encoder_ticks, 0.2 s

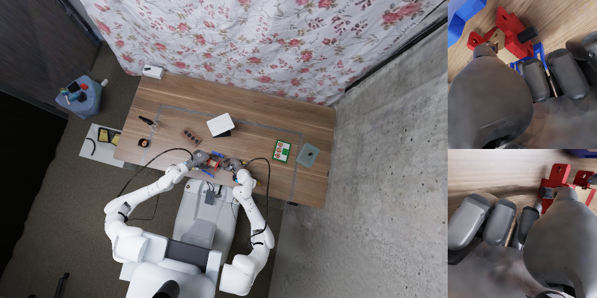R joints -45 -31 -31 -121 -24 -64 53, 441 -35 55, -35 69 -64, -70 26 66, 28, tips -27 -151 234, -25 -186 233, 0 -139 141, 17 -145 132, 34 -150 121. L joints 51 49 39 -128 40 24 -30, 445 42 65, -6 -29 -96, 99 -10 -3, 48, tips -46 140 236, -45 199 235, -8 139 139, 10 147 132, 30 150 125. Camera 310 -83 1305, 19 5 -98, 25 -97 0
1531,1700,1695,673,1772,1321,2647,28,-27,-151,234,-25,-186,233,0,-139,141,17,-145,132,34,-150,121,2628,2608,2491,591,2508,2324,1705,48,-46,140,236,-45,199,235,-8,139,139,10,147,132,30,150,125

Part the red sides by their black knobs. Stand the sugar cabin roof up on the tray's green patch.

1517,1722,1696,680,1737,1328,2661,30,-27,-151,234,-24,-186,233,0,-139,141,17,-145,132,34,-150,121,2630,2603,2498,606,2511,2317,1716,50,-45,140,236,-45,198,235,-8,139,139,10,147,132,30,150,125
